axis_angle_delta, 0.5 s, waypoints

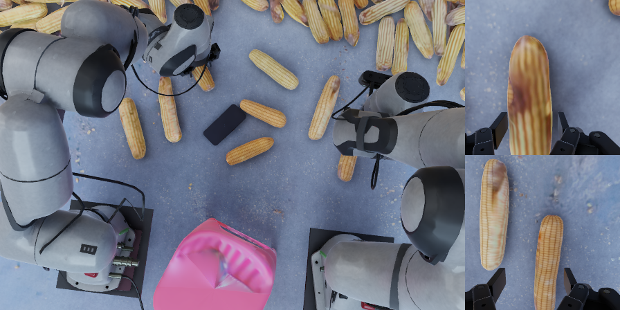R 368 -337 139, 0 0 -100, -14 -99 0, 72. L 523 139 25, 1 1 -100, 57 -82 0, 63. Camera 71 -16 1304, 15 2 -99, 11 -99 0

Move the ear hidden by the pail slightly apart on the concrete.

right position: 1.3 8.5 -1.0; rotation: 0.01 0.00 1.00 25.1; gripper: 7.3
left position: -0.2 1.3 9.0; rotation: -0.32 0.76 0.57 0.7; gripper: 8.4
